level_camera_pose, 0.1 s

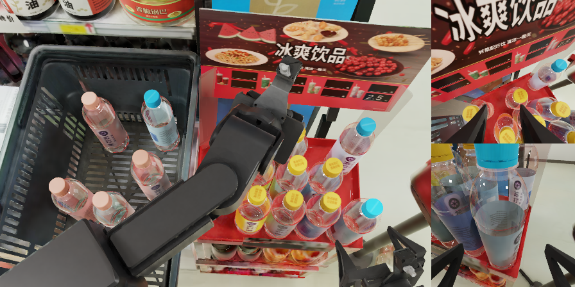R 271 759 138, -24 34 91, 97 1 25, 99. L 95 576 300, 36 69 63, 86 0 -50, 39. Camera 870, 0 92 40, 100 0 0
R568690284476534591597501525099 L524644325536569563586500450039

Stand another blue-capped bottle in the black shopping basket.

L534643323543566561582499443040
